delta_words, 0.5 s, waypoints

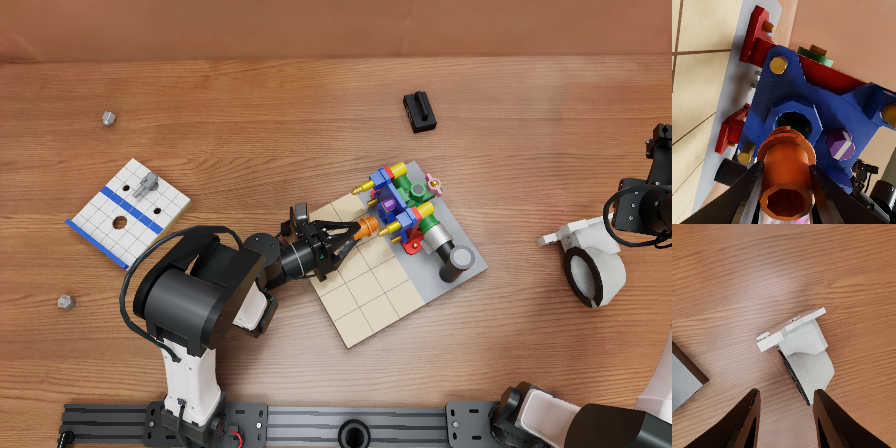R 418 627 262, 17 91 38, 97 -9 -22, 33. L 30 790 286, 88 10 47, -8 -93 35, 26. Camera 888, 0 93 36, 100 0 0

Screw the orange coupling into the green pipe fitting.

R right 0 tipaway 0 open 1 L right 2 up 2 away 3 tipaway 1 close 26
